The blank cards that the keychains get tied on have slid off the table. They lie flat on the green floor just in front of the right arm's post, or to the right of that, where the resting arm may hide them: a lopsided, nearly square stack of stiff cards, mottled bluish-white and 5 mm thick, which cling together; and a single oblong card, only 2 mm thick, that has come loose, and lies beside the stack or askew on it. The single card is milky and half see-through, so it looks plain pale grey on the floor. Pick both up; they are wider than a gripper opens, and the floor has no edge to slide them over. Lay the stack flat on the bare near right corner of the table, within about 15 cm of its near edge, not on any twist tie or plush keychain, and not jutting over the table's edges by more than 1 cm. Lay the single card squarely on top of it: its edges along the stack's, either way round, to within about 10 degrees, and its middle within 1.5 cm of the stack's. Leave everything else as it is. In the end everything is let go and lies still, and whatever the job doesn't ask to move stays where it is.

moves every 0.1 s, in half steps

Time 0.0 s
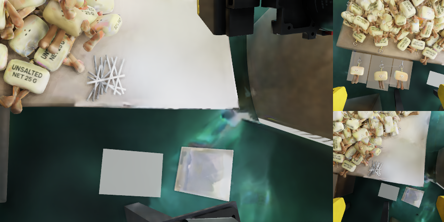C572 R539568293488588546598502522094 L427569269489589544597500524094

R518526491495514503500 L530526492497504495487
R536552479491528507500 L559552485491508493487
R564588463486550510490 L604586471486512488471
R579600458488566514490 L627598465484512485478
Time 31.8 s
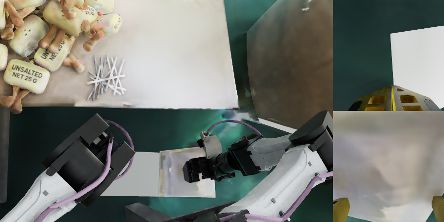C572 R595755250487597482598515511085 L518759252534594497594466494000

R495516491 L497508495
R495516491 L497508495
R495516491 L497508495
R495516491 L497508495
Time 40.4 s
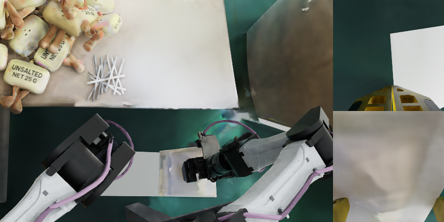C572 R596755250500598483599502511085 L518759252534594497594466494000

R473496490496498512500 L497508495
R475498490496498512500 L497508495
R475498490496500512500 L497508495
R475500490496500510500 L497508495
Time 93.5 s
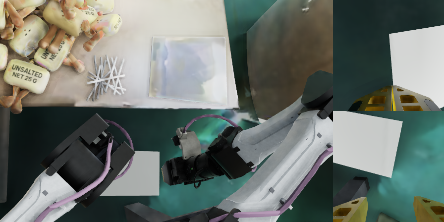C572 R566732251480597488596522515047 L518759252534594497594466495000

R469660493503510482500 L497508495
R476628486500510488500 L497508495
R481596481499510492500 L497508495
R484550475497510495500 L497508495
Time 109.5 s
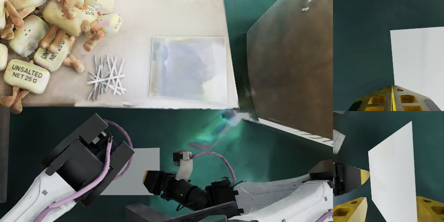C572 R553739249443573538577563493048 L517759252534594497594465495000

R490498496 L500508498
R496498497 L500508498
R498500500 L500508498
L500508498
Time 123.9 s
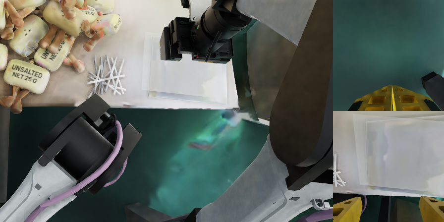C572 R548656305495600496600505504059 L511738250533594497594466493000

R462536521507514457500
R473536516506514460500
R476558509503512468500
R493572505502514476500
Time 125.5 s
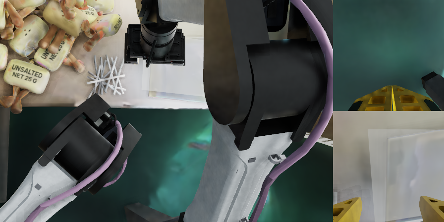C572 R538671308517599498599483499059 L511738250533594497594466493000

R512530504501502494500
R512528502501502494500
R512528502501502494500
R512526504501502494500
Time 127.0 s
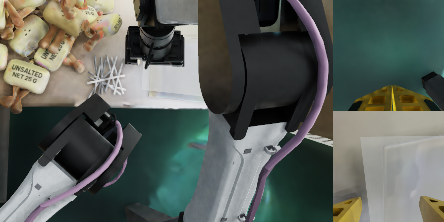C572 R539675308520598499598480499059 L511738250533594497594466493000

R517502493
R518502489
R517502484
R515502482
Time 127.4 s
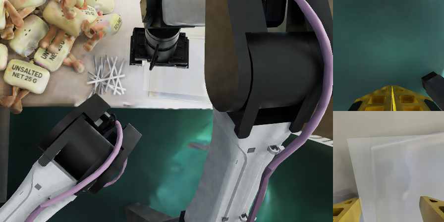C572 R542675308520598499598480497059 L511738250533594497594466493000

R514498486
R512496490
R514496488
R514496488
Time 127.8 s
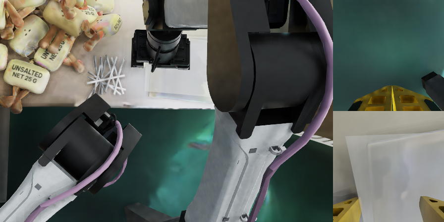C572 R542676307519598499598481498059 L511738250533594497594466493000

R512496490
R510496489
R510496489
R510496489
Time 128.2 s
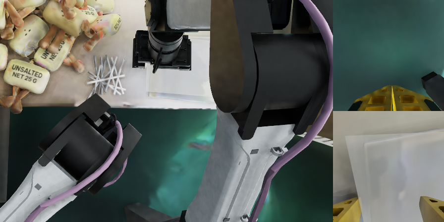C572 R543676307519598500598481498059 L511738250533594497594466493000

R507496491
R503496492
R499496496
R498496498
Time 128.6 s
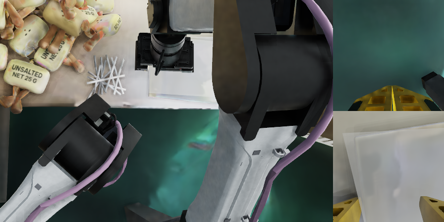C572 R544675306520598499598480498059 L511738250533594497594466493000

R496496499
R496496499
R495498503
R495498505
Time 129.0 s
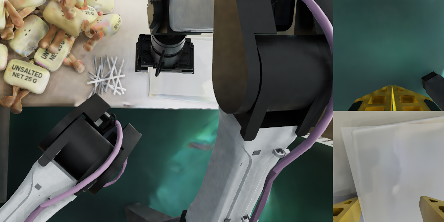C572 R544675305520598497598480499059 L511738250533594497594466493000

R497498508
R497498508
R497498508
R491496509
R486496510
R486492512
R484488514
R486474514
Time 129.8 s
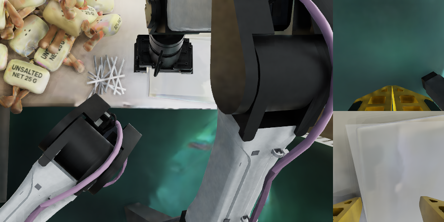C572 R544675305520598497598480500059 L511738250533594497594466493000

R490462515
R496430512
R500408510503502505500
R512396500502502510500
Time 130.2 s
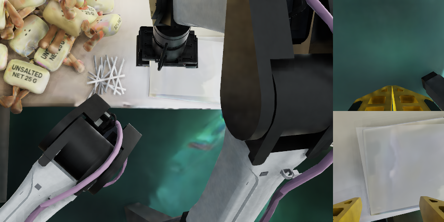C572 R543665306519598499598481499059 L511738250533594497594466493000

R522394489499502518500
R534402477496500526500
R535408467493498529500
R516444472492496523500
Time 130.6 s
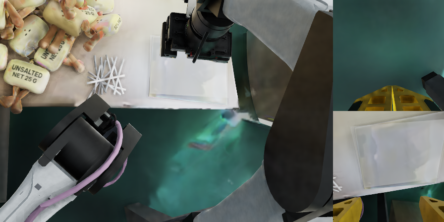C572 R551648304510599501599490495059 L511738250533594497594466493000

R497474481493494517500
R487496492494492511500
R486502500497494508500
R489500504499496506500
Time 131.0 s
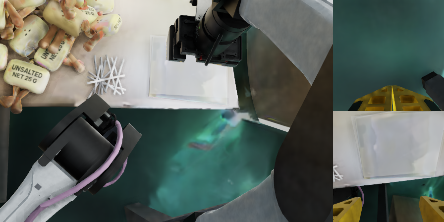C572 R551646302506600499600494497059 L511738250533594497594466493000

R491500507
R493500507
R495502507
R497504504
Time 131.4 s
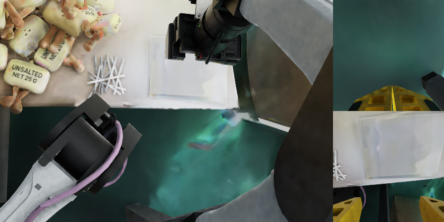C572 R550646302504600499600496497059 L511738250533594497594466493000

R498504502
R500504500
R500504500
R500506500
R500504500
hold
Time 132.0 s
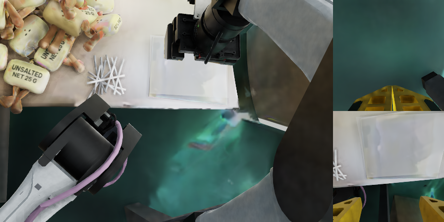C572 R550646302504600498600496498059 L511738250533594497594466493000

hold
hold
hold
hold
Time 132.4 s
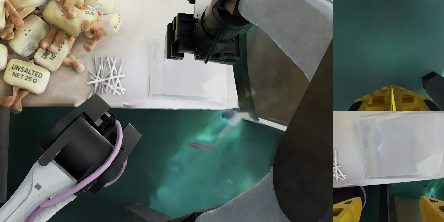C572 R550646303504600498600496498059 L511738250533594497594466493000

hold
hold
hold
hold
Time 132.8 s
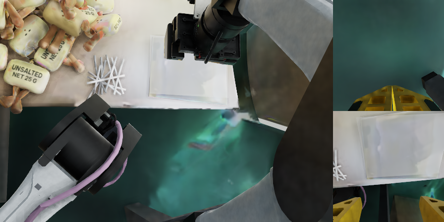C572 R550646303504600498600496498059 L511738250533594497594466493000

hold
hold
hold
hold
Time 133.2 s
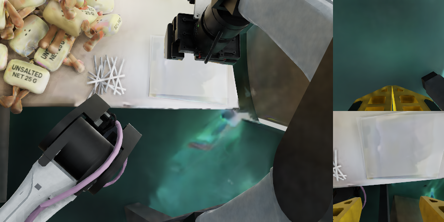C572 R550646303504600498600496498059 L511738250533594497594466493000

done
